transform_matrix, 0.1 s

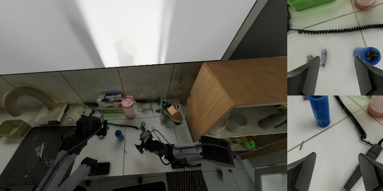R 145 -4 87, 58 77 -27, 80 -61 0, 82. L 228 234 174, 73 -24 -64, -32 -95 1, 65. Camera -84 -42 884, 62 -2 -79, -7 -100 -3
right matrix: 0.164 0.796 0.583 0.145 0.214 -0.605 0.767 -0.004 0.963 -0.001 -0.270 0.087; gripper: 0.082
left matrix: 0.612 -0.315 0.725 0.228 -0.199 -0.949 -0.244 0.234 0.766 0.005 -0.643 0.174; gripper: 0.065

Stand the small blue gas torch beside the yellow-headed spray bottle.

right matrix: 0.164 0.796 0.583 0.154 0.221 -0.605 0.765 0.030 0.961 0.003 -0.275 0.083; gripper: 0.073
left matrix: 0.612 -0.315 0.725 0.228 -0.199 -0.949 -0.244 0.234 0.765 0.005 -0.644 0.174; gripper: 0.066
